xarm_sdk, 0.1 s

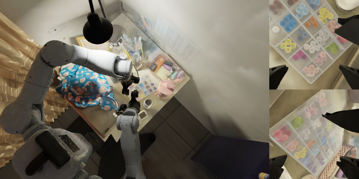R 434 -21 67, 60 31 -74, 47 61 64, 79. L 436 68 59, -6 -23 -97, -79 -58 19, 78. Camera 304 -122 1172, 13 14 -98, 72 -69 0
right.set_servo_cartesian([434.1, -21.3, 67.1, 138.9, 12.8, 131.8])
right.set_gripper_position(850)
left.set_servo_cartesian([435.7, 68.0, 58.5, 169.2, -8.2, -51.9])
left.set_gripper_position(840)

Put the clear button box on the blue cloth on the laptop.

right.set_servo_cartesian([442.4, -22.6, 60.7, 139.0, 12.8, 132.9])
left.set_servo_cartesian([439.8, 71.0, 47.2, 169.0, -8.0, -51.9])
left.set_gripper_position(850)
